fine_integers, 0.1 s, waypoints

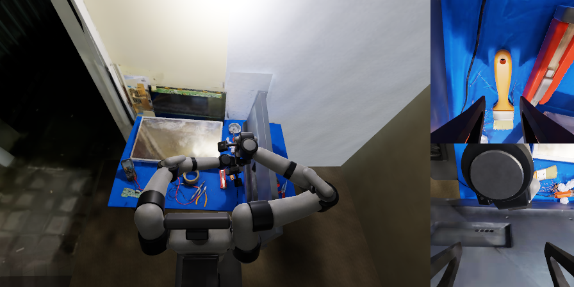R 362 -164 332, 0 0 -100, 100 3 0, 89. L 412 -143 56, 17 4 -99, -24 97 0, 36. Camera -139 -47 1247, 53 0 -85, 1 -100 0
36196,-16410,33244,-21930,-22489,-92,8928,41188,-14265,5609,-3580,29481,258,3640

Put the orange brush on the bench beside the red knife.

36196,-16410,33244,-21930,-22489,-92,8928,41286,-14140,8652,-3635,29457,243,3773
